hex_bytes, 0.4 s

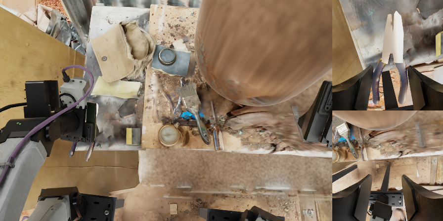R 289 464 134, 3 79 62, 99 6 -12, 49. L -212 710 180, 21 89 41, 97 -15 -19, 56. Camera 778, 1 95 32, 100 -1 0

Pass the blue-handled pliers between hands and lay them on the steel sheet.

7FC7FF80680F7E980E6DE7AD7D48FF8237D987ED2A
